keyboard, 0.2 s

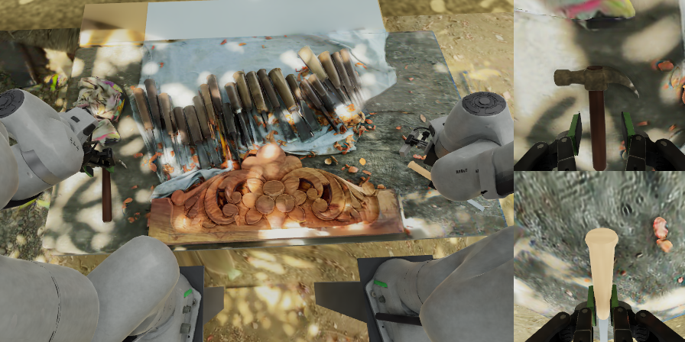R 509 825 270, 24 96 -14, 56 -2 82, 18. L -436 803 297, 1 100 1, 98 -1 19, 50. Camera 862, 0 94 34, 100 0 0

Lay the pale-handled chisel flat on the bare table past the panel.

R> x18
